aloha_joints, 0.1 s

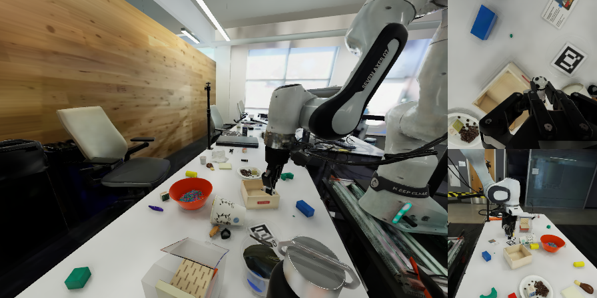R joints -7 -1 21 -153 -2 154 41, 407 104 116, 1 -2 -100, 40 92 -1, 23. Camera 443 584 428, 27 -90 -34, -96 -29 2
[-0.117, -0.014, 0.371, -2.672, -0.042, 2.684, 0.720, 0.26]

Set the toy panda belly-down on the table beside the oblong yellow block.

[-0.152, 0.063, 0.348, -2.550, -0.053, 2.628, 0.567, 0.00]
